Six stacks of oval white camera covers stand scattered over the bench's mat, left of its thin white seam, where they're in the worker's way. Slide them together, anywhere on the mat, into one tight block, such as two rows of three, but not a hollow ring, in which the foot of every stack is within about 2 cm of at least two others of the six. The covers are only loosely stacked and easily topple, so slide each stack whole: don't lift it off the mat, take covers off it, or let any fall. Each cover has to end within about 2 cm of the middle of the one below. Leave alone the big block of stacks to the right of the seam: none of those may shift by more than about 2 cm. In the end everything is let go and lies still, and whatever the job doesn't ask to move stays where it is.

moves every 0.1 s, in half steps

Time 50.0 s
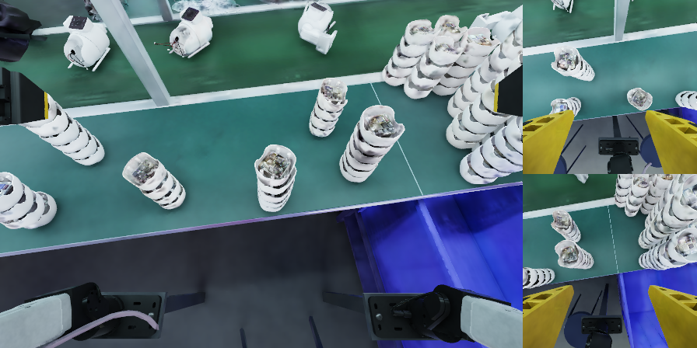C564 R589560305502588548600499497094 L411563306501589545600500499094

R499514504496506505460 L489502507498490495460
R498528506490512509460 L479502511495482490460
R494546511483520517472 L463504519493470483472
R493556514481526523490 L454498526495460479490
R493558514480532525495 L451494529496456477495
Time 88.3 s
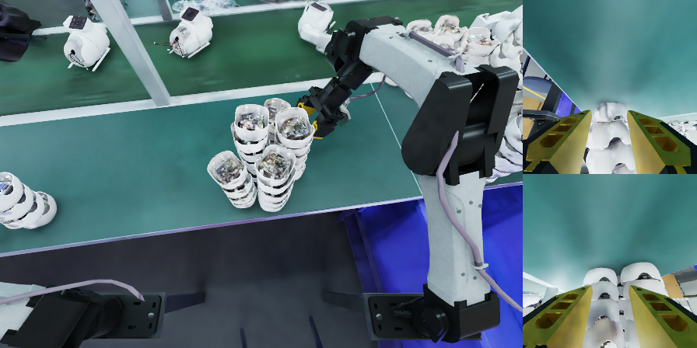C564 R525624342448582475539497408045 L347630285555582517470499596045

L501500496
hold
hold
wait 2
L515500501501502503500
L528498504501500504500
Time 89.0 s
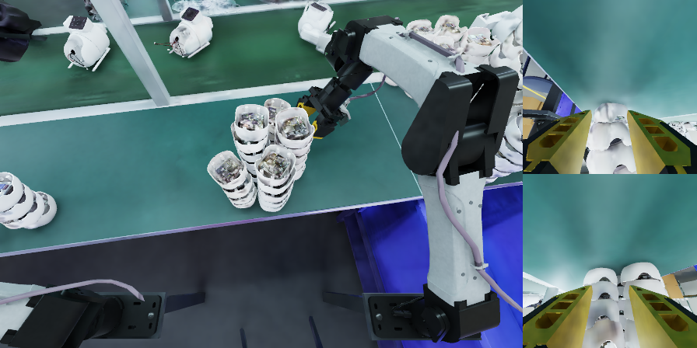C564 R525624342448582475539497408045 L348631284555582517471500596045

L550502510
L557496519502500505500
L552486521504500506500
L546482519505498504500
L539480516505498504500
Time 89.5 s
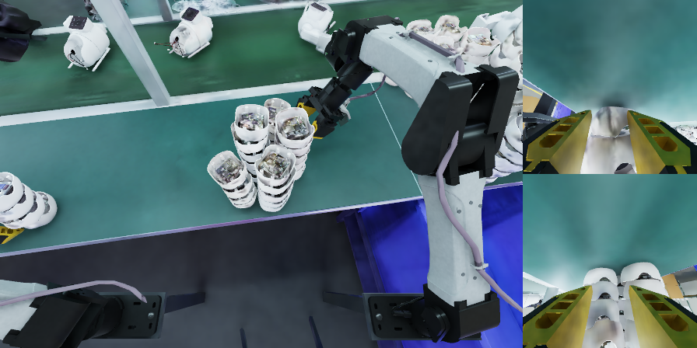C564 R525624342448582475539497408045 L357634286555582514472502596045

L534480517505496504500
L548482520506498502500
L559484524506498500500
L577484528
L585486531
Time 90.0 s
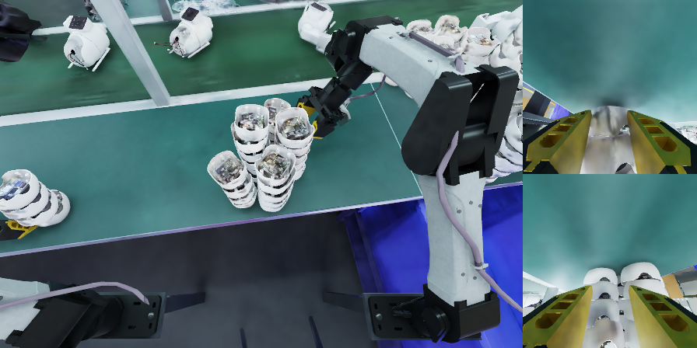C564 R525624342448582475539497408045 L366634289553584514473501596045

L590486533505496498500
L594486534505496498500
L594486534506496496500
L596486535506496496500
L597488533505494493500
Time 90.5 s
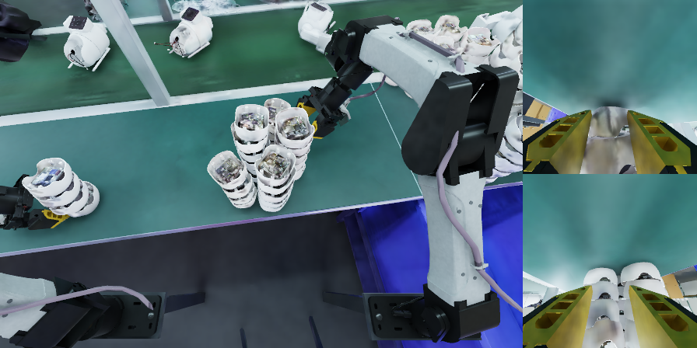C564 R525624342448582476539497408045 L383634295552584513475500597045

L597486531505494493500
L595486530505494493500
L593486530505494493500
L596488528505496493500
L597486527505496493500
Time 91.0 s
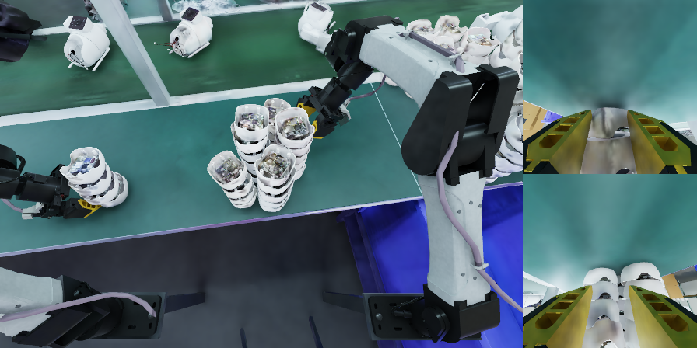C564 R525624342448582476539497408045 L400635301552585513476500597045

L597486527503496492500
L596486524503494491500
L596488522502494490500
L597488520502496490500
L598486518499496491500
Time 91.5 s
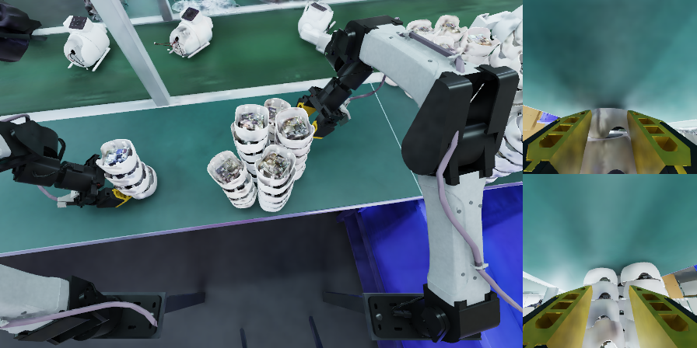C564 R525624342448582476539497408045 L417635307552585512479499598045

L596486518499498491500
L594484517501498492500
L589486518501498492500
L587488523500498494500
L583492528499498496500
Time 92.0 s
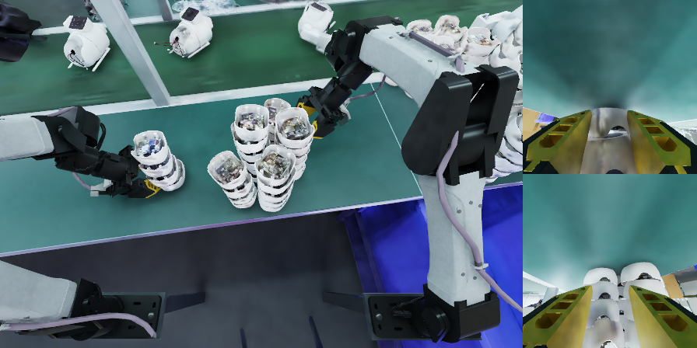C564 R525624342448582476539497408045 L434634312552585511482499598045

L586492527
L584494526499498496500
L586494527499500496500
L586492527499502496500
L584490526499502496500
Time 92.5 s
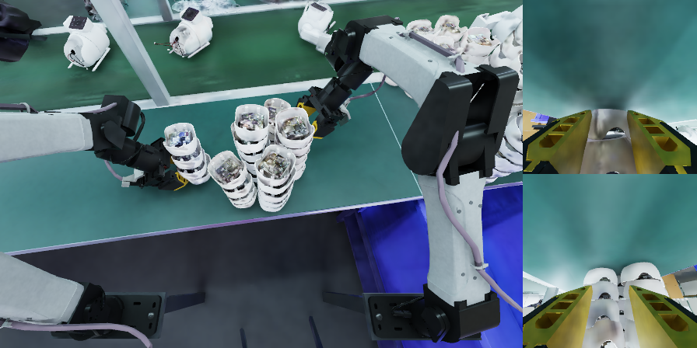C564 R525624342448582476539497408045 L451635317553585508485499599045

L575492521499502496500
L562490518
L551490517501502496500
L545490516
L539490514504502495500
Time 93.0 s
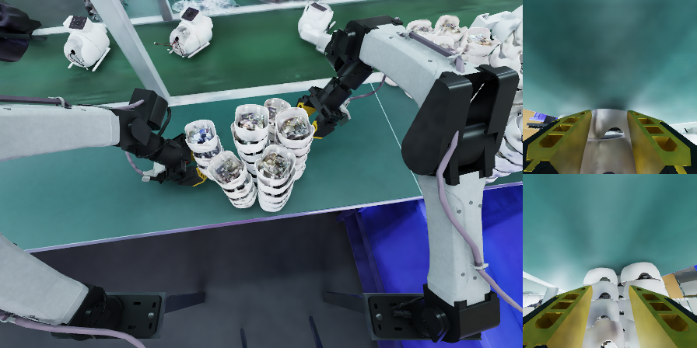C564 R525624342448582476539497408045 L461635319553585506487501599045

L534490512504502495500
L528490510504502495500
L528490510502504494500
L529490508502504494500
L531490507503504492500
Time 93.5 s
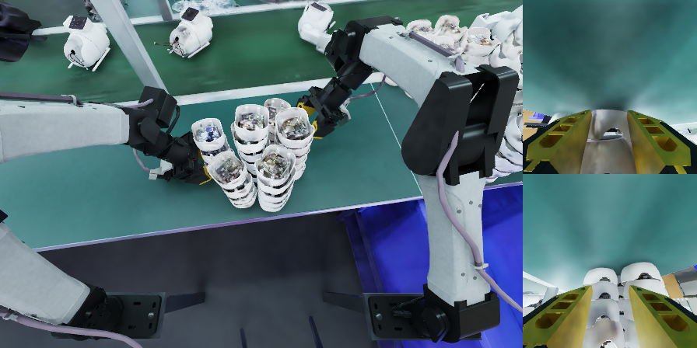C564 R525624342448582476539497408045 L465635320553585505488501599045

L530488505503504492500
L526488505503504492500
L520488503503504492500
L518488504503504492500
L516488504503504492500
L516488504503504492500
L516488504503504492500
